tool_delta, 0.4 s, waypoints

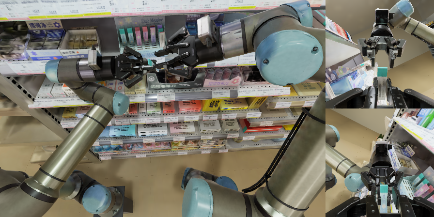R -11 303 372, -88 44 20, -2 -45 89, 32. L -37 343 392, 100 -6 0, 3 45 -89, 16. Camera 1625, -1 83 56, 100 1 0

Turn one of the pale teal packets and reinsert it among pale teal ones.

R499501509500500500493 L500500500500500500484
